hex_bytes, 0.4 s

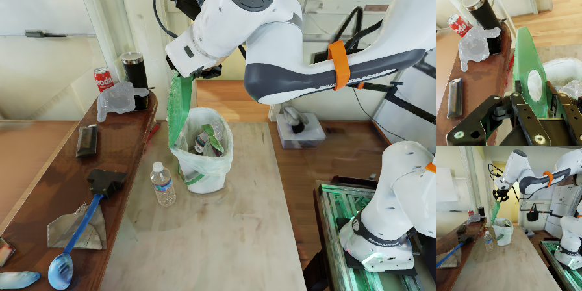R -85 295 583, -38 68 63, 91 38 14, 33. Camera 726, 0 69 72, 100 0 0

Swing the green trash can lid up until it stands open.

7ED6BF8136DC7FE6FFFF2
